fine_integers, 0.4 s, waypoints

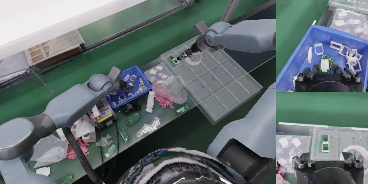R 496 -525 127, 42 4 -91, 9 -100 0, 84. L 535 -184 38, 20 -54 -82, -94 -35 0, 33. Camera 98 17 918, 38 -23 -90, -52 -86 0
49556,-52505,12730,-30458,-1397,-6677,8398,53514,-18355,3765,22238,-15471,6999,3312

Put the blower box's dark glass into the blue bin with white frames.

49554,-52511,12723,-30451,-1401,-6687,8410,52241,-8777,15900,22046,-15832,6789,3376
